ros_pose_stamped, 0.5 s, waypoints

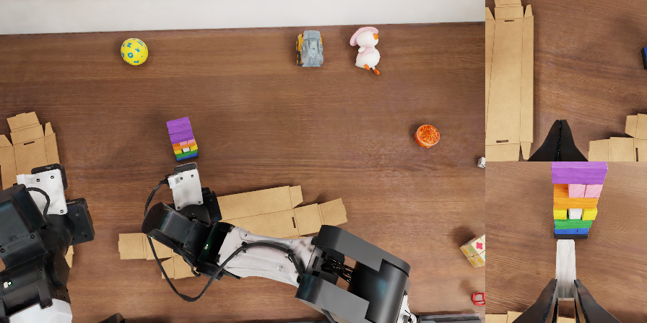R 301 131 76, 80 18 -58, 23 -97 2, 14. L 237 325 188, 63 14 -76, 20 -98 -1, 0. Camera 33 30 896, 37 -1 -93, -3 -100 0
right_pose: {position: {x: 0.3014, y: 0.1305, z: 0.0757}, orientation: {x: -0.882, y: -0.110, z: -0.456, w: 0.043}}
right_gripper: {position: 0.0140}
left_pose: {position: {x: 0.2368, y: 0.3250, z: 0.1880}, orientation: {x: -0.934, y: -0.095, z: -0.343, w: 0.038}}
left_gripper: {position: 0.0000}

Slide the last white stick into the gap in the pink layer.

right_pose: {position: {x: 0.3213, y: 0.1384, z: 0.0880}, orientation: {x: -0.876, y: -0.094, z: -0.470, w: 0.056}}
right_gripper: {position: 0.0093}
left_pose: {position: {x: 0.2367, y: 0.3251, z: 0.1877}, orientation: {x: -0.935, y: -0.092, z: -0.341, w: 0.036}}
